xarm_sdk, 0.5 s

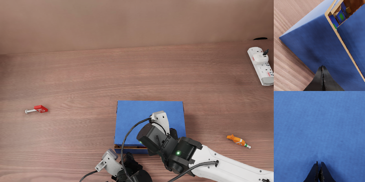R 260 -15 127, 58 10 -81, 18 -98 1, 0. L 209 84 59, 81 -12 -58, 42 -58 70, 0. Camera 10 55 898, 49 -1 -87, -4 -100 -1
right.set_servo_cartesian([259.9, -14.7, 126.6, 179.2, -36.1, 10.9])
right.set_gripper_position(0)
left.set_servo_cartesian([208.5, 84.5, 58.6, 129.5, -24.6, 62.8])
left.set_gripper_position(0)

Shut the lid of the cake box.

right.set_servo_cartesian([249.6, -17.9, 93.3, 177.7, -32.9, 12.3])
left.set_servo_cartesian([208.5, 84.6, 58.5, 129.5, -24.6, 62.8])
